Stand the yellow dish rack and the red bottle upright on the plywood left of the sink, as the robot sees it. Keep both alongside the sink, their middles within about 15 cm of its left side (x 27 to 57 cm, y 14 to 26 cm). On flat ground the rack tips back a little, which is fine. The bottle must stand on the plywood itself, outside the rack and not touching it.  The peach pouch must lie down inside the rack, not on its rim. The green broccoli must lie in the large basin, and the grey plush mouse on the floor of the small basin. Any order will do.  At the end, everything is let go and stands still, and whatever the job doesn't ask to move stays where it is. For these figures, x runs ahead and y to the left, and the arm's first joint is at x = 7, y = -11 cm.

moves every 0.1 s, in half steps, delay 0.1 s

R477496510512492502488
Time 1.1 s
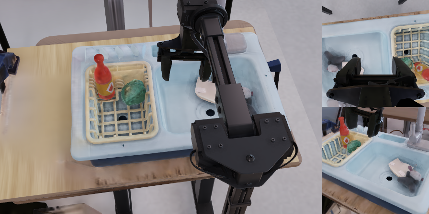C553 R511644372494598482400494498056

R453492516525486505488
R436490518529480505494
R432492517529478505500
R432490517532478505500
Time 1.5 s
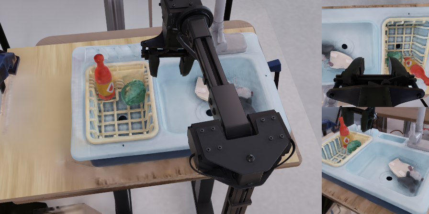C553 R502644375492600494401492488044

R435488517533478506500
R435488514532478505500
R435486514532478505500
R435490514531476507500
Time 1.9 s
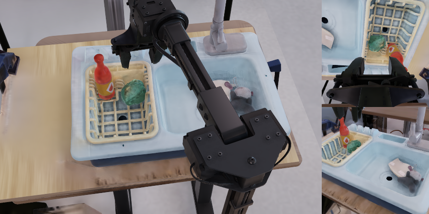C553 R490643380488598515404493472044

R439490512529476505500
R461496504517486504500
R468502505516490503500
R468506508517488504500
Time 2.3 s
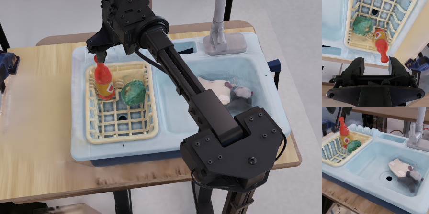C553 R480641383482594530409496459044

R466506504515488504500
R473504501512492502500
R483510502512492502500
R490514500509494502500
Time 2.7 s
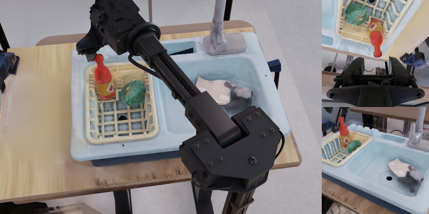C553 R475642385478590538412499453044

R496514499506494502500
R496512499507494503500
R494512498507496503500
R497510497506496502500
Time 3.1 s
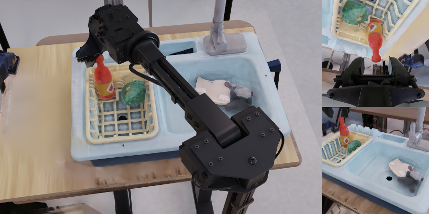C553 R474646385477588541414501449044

R497502497
R497496497
R497494497
R497496497
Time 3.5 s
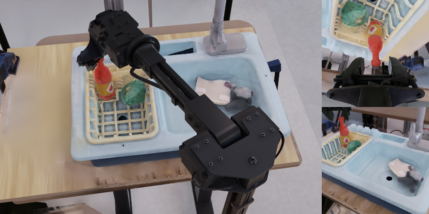C553 R474648385476588541415501448044

R497494497
R497494497
R498494499
hold
hold
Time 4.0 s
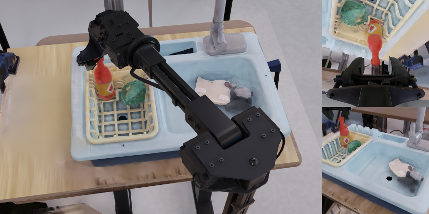C553 R474648385476587542415501447044

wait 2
R501514508500504500500
R503528513497506500500
R504532514496506499500
R506528512496506499500
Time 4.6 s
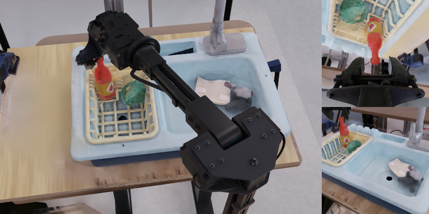C553 R473648386474586544415501448044

R504528511496504499500
R504526511496504499500
R504524511496504499500
R506522512
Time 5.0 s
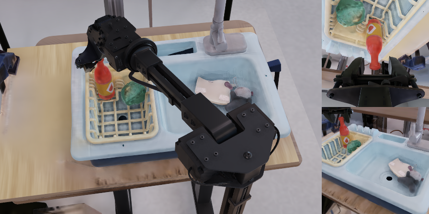C553 R472651387475587543415501448044

R506524512
R506522512497504497500
R508518509497504497500
R508512506
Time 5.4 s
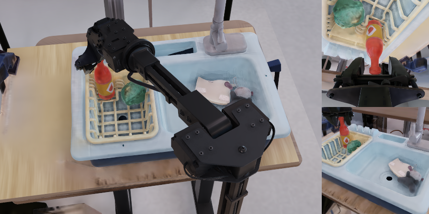C553 R471654388475587543415501448044

R508508506
R508510506
R508510506
R508508506
R506506505
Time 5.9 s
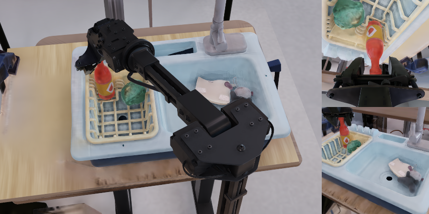C553 R472655389475587542414501449044

R503504503
hold
hold
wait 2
R500498500500500500460
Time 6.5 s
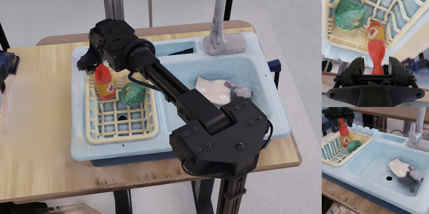C553 R472655389476587542414501449044

R500500500500500500460
R500500500500500500471
R501500498500500500483
R500500500500500500483
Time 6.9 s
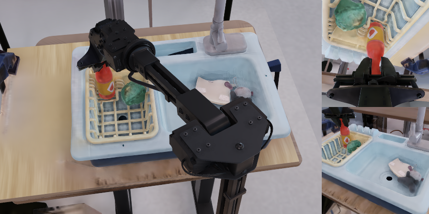C553 R472655389476587542414501449018

R500500500500500500483
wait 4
R500468500
R500434500
R481406508
R462394515502496501490
R440432521503490503490
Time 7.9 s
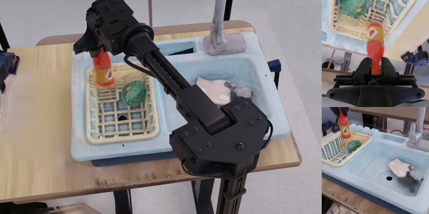C553 R472643391477588541413500451018

R426488522501486498490
R420510520497482495490
R444508512497486497490
R446518510498488499490
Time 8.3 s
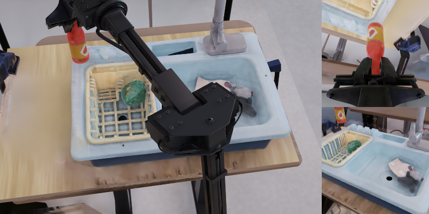C553 R460637396474587541416500446018

R438524517500486497490
R426532518500482497490
R445526507497486497490
R452536505497488497490
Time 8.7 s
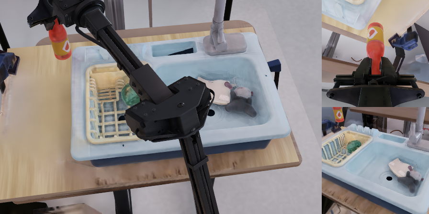C553 R450641401472587540419501441018

R448544510500486500490
R444550506498486499490
R452560502498490499490
R462564500500492500490
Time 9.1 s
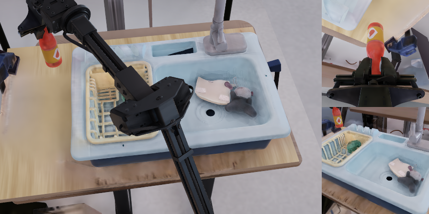C553 R443650404471588537423501437017

R473552496500494500490
R482546491
R485544490
R488538490
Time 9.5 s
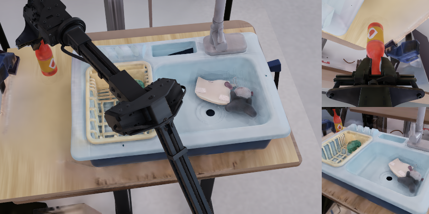C553 R440659406469587538423501436017

R488528490
R488518490
R488512490
R488516490
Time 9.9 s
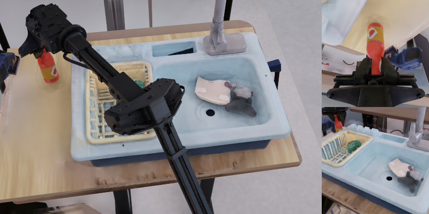C553 R440664406470587538423501436017

R489518488
R489518488
R488516490
R488514490
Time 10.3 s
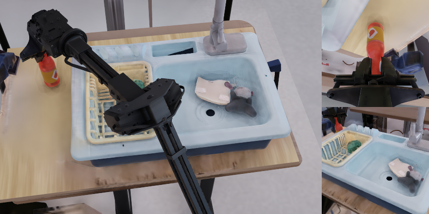C553 R440667406470587538424501436017

R489512488
R490508490
R489502491
R489502491
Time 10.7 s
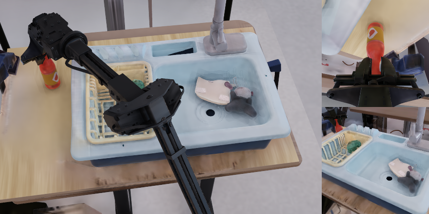C553 R439669406469587538424501435017

R489502491
R489502491
R491500492
R491500492
R491502492
R495500496
hold
R503502503
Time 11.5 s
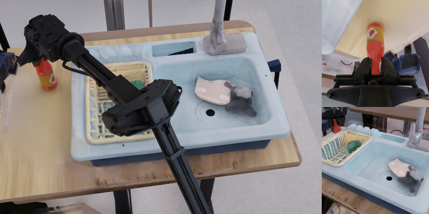C553 R438669405469587537425501434017

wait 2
R502500501500500500539
R502500501500500500539
R502500501501500498530
R500498500500500500509
hold
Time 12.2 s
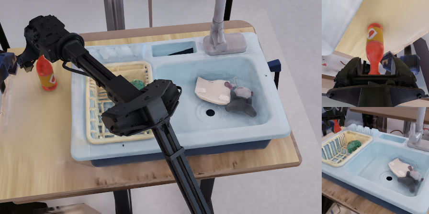C553 R438669405469588537425501434055

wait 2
R507466498
R511434496
R530440488501490493500
R545438482507480488500
